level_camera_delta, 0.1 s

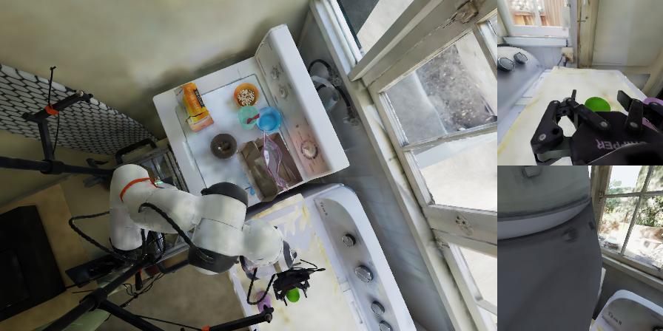R 202 1058 -488, 35 25 -90, -93 -1 -36, 85. Camera 1171, 0 100 8, 100 0 0

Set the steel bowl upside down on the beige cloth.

R462428557505501508459
